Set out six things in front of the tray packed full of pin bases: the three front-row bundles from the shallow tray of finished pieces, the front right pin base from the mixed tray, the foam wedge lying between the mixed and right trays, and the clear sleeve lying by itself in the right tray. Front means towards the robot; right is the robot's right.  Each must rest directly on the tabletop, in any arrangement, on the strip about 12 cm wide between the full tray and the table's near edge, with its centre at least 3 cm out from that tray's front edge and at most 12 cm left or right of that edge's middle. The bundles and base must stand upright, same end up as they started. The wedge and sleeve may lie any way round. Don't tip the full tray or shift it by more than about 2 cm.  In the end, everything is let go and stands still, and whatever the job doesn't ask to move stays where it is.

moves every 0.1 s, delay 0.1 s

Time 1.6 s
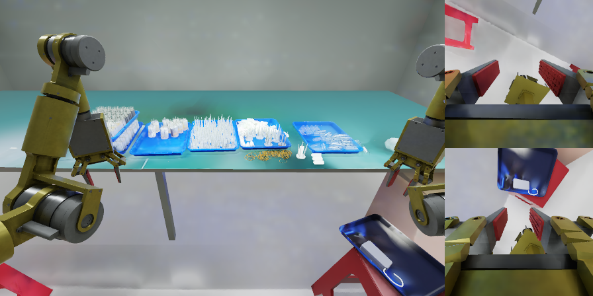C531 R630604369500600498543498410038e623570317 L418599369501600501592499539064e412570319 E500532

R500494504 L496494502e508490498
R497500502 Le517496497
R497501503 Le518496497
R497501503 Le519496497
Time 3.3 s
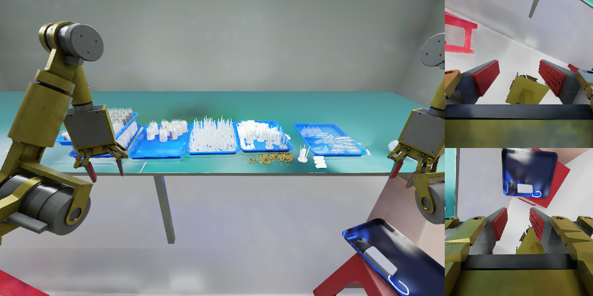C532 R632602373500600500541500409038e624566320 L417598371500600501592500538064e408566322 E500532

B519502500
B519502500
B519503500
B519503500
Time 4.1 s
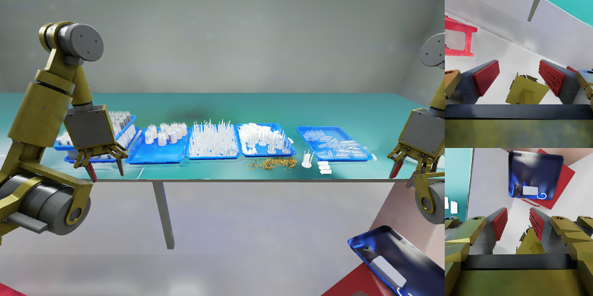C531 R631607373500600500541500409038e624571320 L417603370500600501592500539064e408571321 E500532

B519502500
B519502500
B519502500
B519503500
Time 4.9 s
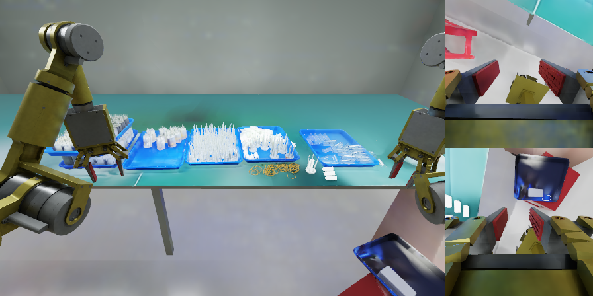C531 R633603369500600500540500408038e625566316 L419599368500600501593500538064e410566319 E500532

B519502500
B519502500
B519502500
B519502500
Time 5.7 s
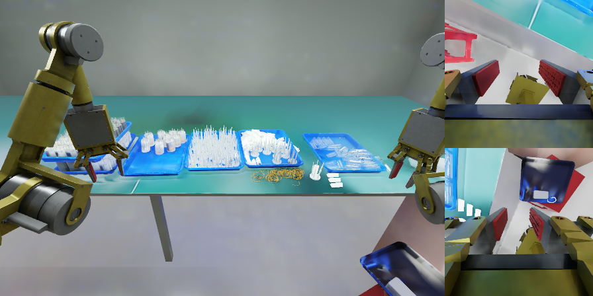C532 R633606371500600500541500409038e626570318 L419602369500600501593500538064e410570320 E500532

B520502500
B520502500
B519502500
B519502500
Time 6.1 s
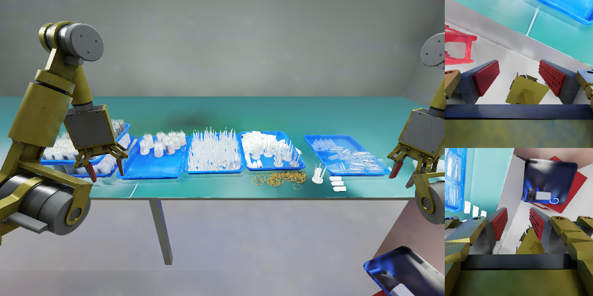C531 R633603373500600500540500408038e625567319 L419599372500600501593500537064e409567323 E500532

B519503500
B519503500
B519503500
B519502500
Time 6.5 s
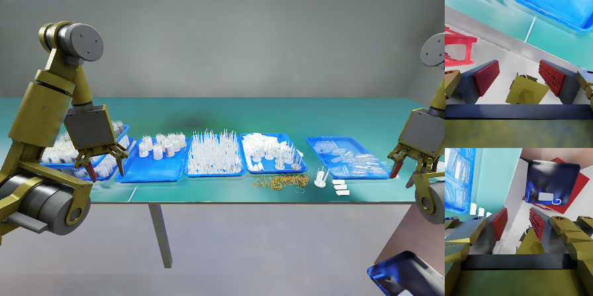C531 R636606373500600500540500408038e628570320 L421602373500600501593500537064e412570324 E500532

B519502500
B519502500
B519502500
B519502500
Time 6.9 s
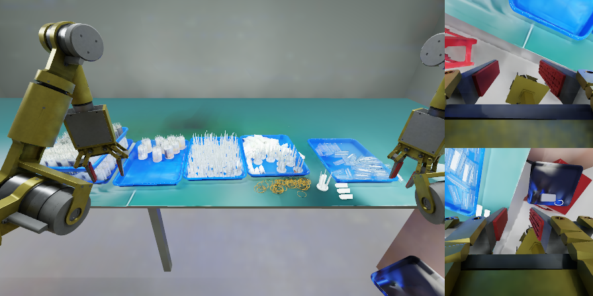C531 R628605371500600500540500408038e620568318 L414600370500600501593500537064e404568321 E500532

B519502500
B519503500
B519503500
B519503500
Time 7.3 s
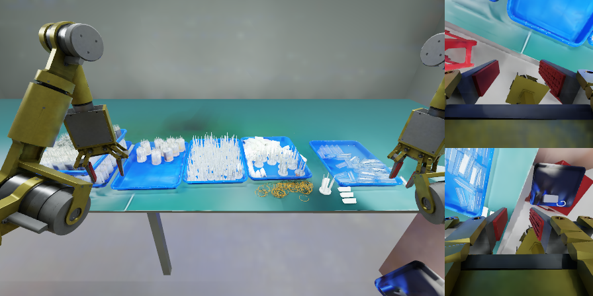C531 R631602372500600500540500408038e623566319 L417598372500600501593500537064e408566323 E500532

B519502500
B519502500
B519502500
B519502500
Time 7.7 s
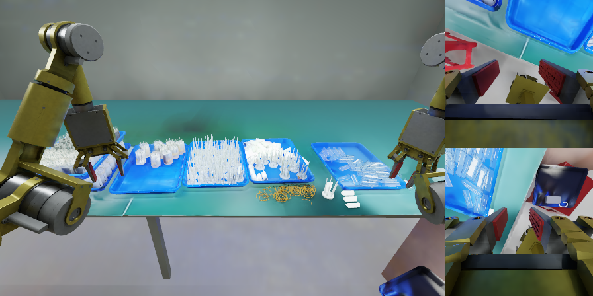C532 R633602372500600500540500409038e625566318 L419598371500600501593500538064e409566322 E500532

B519502500
B519502500
B519503500
B519503500
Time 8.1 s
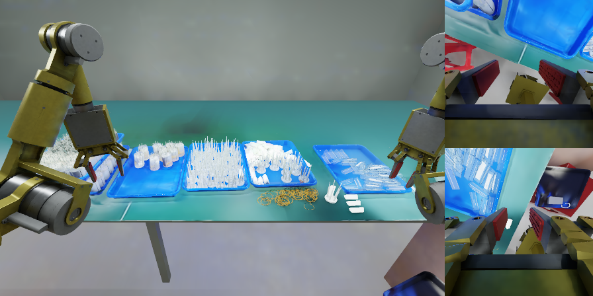C531 R627601375500600500541500409038e620565322 L413597372500600501592500538064e404565323 E500532

B519503500
B519502500
B519502500
B519502500
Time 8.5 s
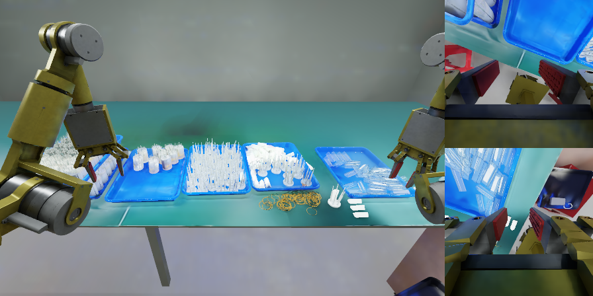C531 R632603370500600500540500408038e624567317 L418599370500600501593500537064e408567322 E500532

B519502500
B519502500
B519502500
B520503500
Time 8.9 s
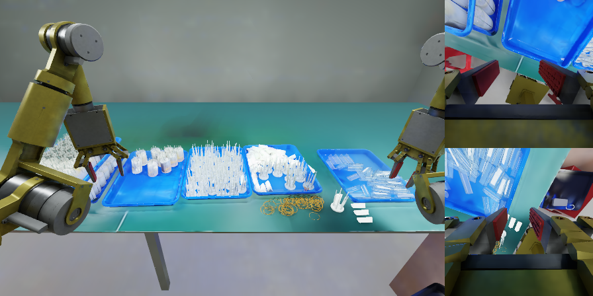C532 R631605370500600500541500409038e623569317 L417601368500600501592500538064e407569319 E500532

B520503500
B520503500
B519502500
B519502500
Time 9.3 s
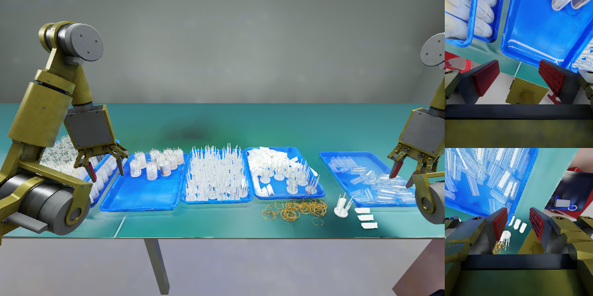C532 R632601375500600500540500408038e624565322 L417597374500600501593500537064e408565326 E500532

B519502500
B519502500
B519503500
B519503500
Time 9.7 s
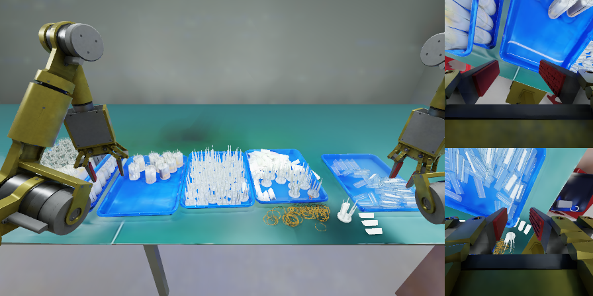C531 R634605374500600500541500409038e626568320 L420601372500600501593500538064e410569323 E500532

B519503500
B519502500
B519502500
B519502500
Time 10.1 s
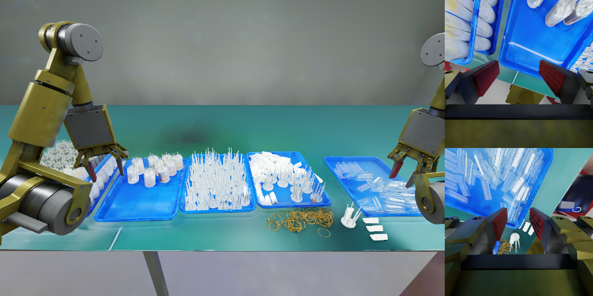C531 R633606369500600500540500408038e624569316 L418601370500600501593500537064e409569321 E500532

B519502500
B519502500
B519502500
B519502500
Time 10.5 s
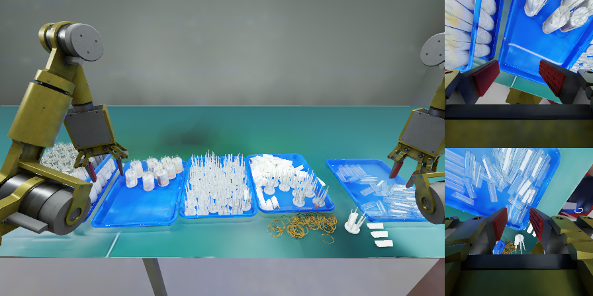C532 R632603373500600500540500408038e624567320 L417599373500600501593500537064e408567324 E500532

B519503500
B519503500
B519503500
B519502500
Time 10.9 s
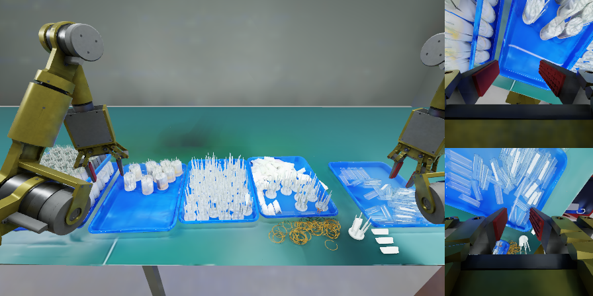C531 R631606372500600500540500408038e623570319 L417602372500600501593500537064e407570323 E500532

B519502500
B519502500
B519502500
B519502500
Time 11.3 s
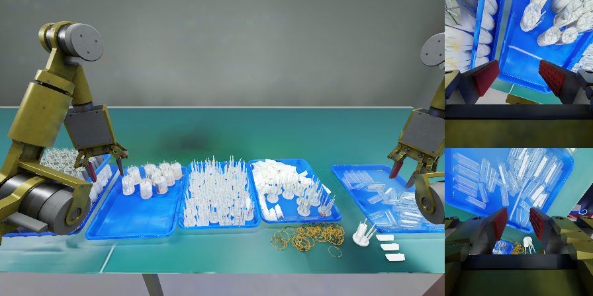C532 R629603375500600500541500409038e622566322 L415598373500600501592500538064e406566324 E500532

B519502500
B519503500
B519503500
B519503500
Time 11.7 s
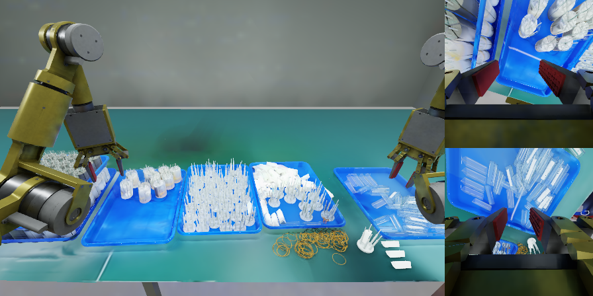C531 R632603374500600500542500409038e625567321 L418599370500600501592500539064e410567321 E500532

B520502500
B520502500
B515502500
B509501500
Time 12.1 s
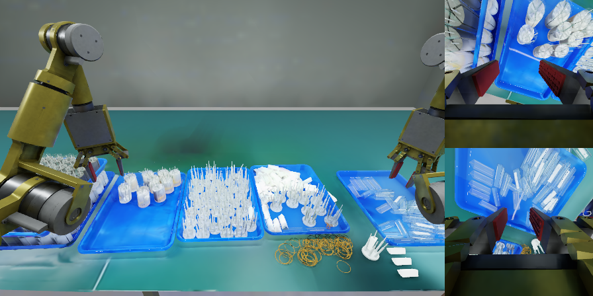C531 R633603371500600500539500408038e624566317 L419599374500600501593500536064e408567325 E500532

hold
hold
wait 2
R501514502e507511497
R501545503501499499500e524535489
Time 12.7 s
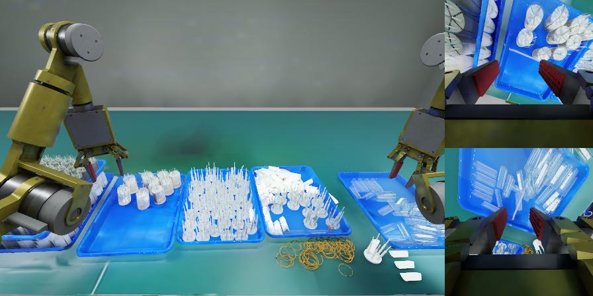C532 R634602370500600501540501408038e630568314 L421596369500600501593500537064e411564320 E500532

R497570496500496499500e536552480
R495562488498495500500e529543480
R499529490498498500500e513519490
R501505497
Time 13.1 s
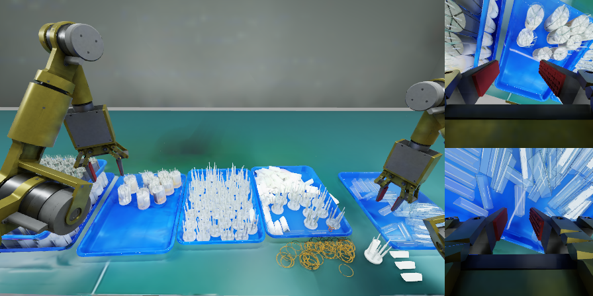C532 R633624367500600499544499410038e638581309 L421596369500600501593500537064e411564320 E500532

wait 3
R500503500500499500500
R500506501
R500510500
R500513500
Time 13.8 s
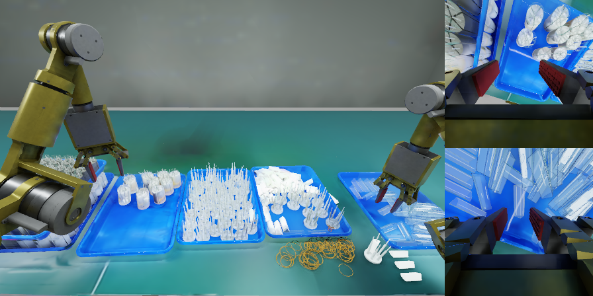C532 R633627368500600500544500410038e639583308 L421596369500600501593500537064e411564320 E500532

R500515500
R500515500
R500511499
R500504499499499500495
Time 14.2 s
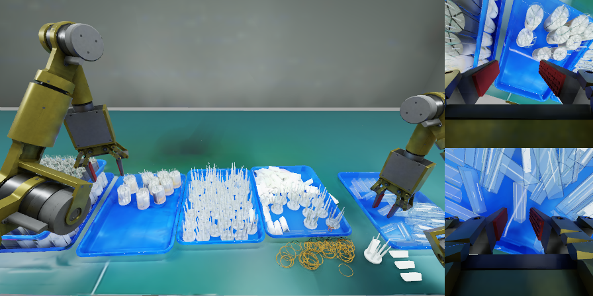C532 R633632368500600500545500411038e639586307 L421596369500600501593500537064e411564320 E500532

R500501500499499500495
R500500501500500500495
R500500500500500500495
R500500500500500500495
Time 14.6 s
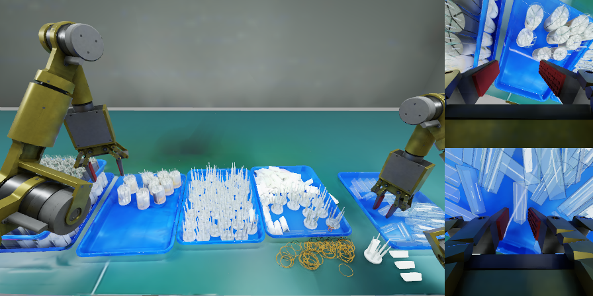C532 R633631368500600499545500411032e639586307 L421596369500600501593500537064e411564320 E500532

R500500500500500500495
R500500500500500500495
R500500500500500500495
R500500500500500500495
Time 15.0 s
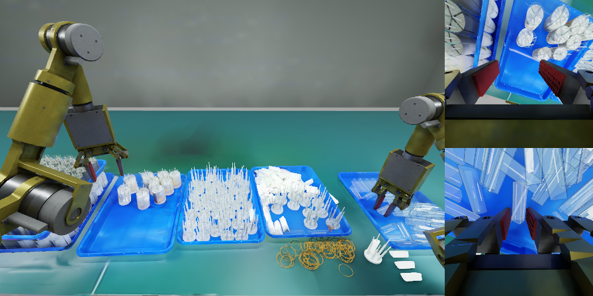C532 R632631369500600500545500411022e639586307 L421596369500600501593500537064e411564320 E500532

R500500500500500500495
R500500500500500500495
R500500500500500500495
R500481500500500500508
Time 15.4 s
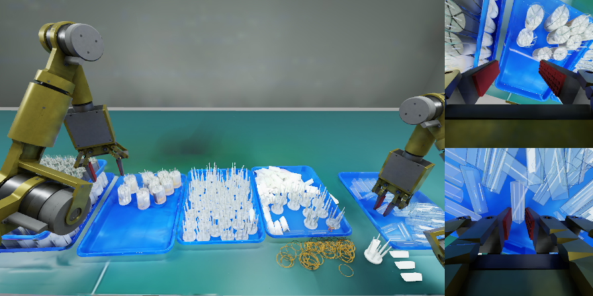C532 R632631369500600500545500411022e639584308 L421596369500600501593500537064e411564320 E500532

R500462500
R499454501501503500500
R498454501501506500500
R494455499500504500500
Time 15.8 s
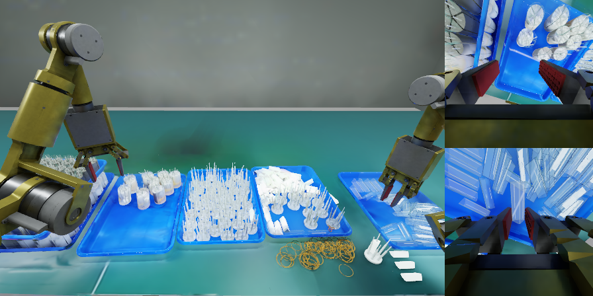C532 R633615368500600500541499409022e637575311 L421596369500600501593500537064e411564320 E500532

R490455497
R485455494
R481454492
R474454489
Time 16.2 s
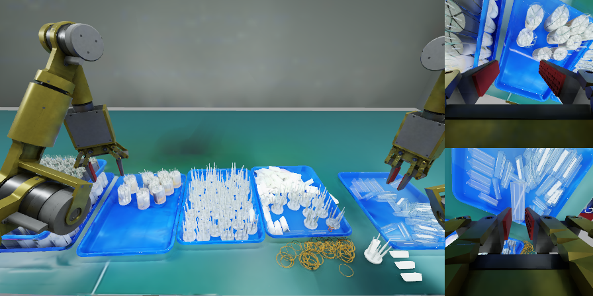C532 R627596365500600499540499408022e632562314 L421596369500600501593500537064e411564320 E500532

R470455487
R481474493e495481501
R494492499e504493499
hold
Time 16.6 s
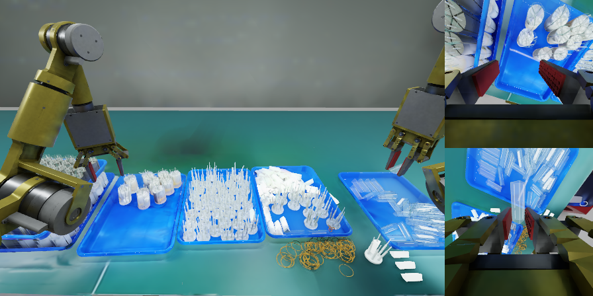C532 R619585361500600499540499409022e628554316 L421596369500600501593500537064e411564320 E500532

hold
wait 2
R493503501501497499500e497503501
R474511505501491497500e488509504
R448522506502483495500e476516508
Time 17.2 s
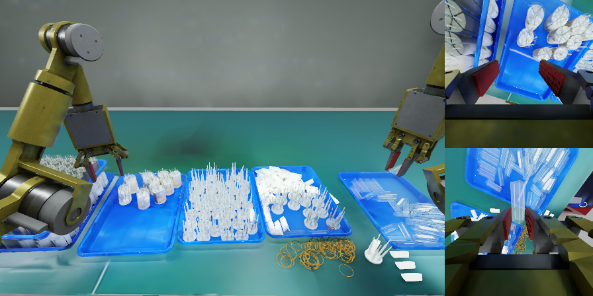C532 R616586362502600500545499411022e625557316 L421596369500600501593500537064e411564320 E500532

R421533501502475494500e466524509
R400543489501468494500e457529508
R387550471500463496500e452533505
R383553450498460499500e450535501
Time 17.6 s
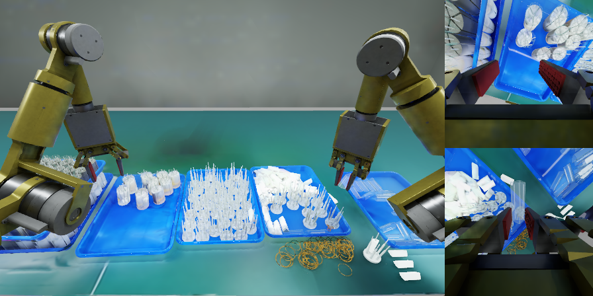C532 R576603359509599505579496439022e610567319 L421596369500600501593500537064e411564320 E500532

R389550430497459501500e450534497
R404543417496462503500e453530493
R425533417495467504500e459525491
R448522430495475503500e468518491
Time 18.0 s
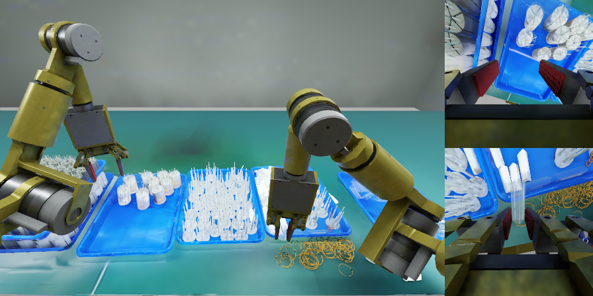C532 R535621328503600503599497490022e592578318 L421596369500600501593500537064e411564320 E500532

R472512456497485502500e480510494
R490505483499494501500e493504498
R498501497
hold
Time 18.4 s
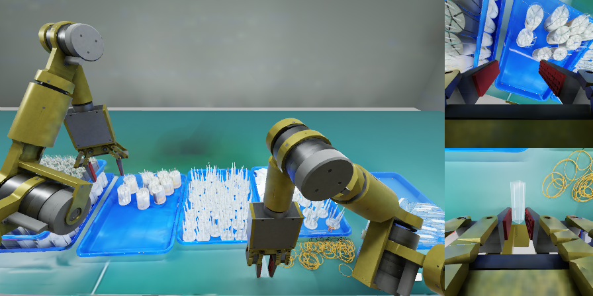C532 R527624316501600501600499503022e586582316 L421596369500600501593500537064e411564320 E500532

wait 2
R501506499500500500490
R501512499
R501514499
R501514499
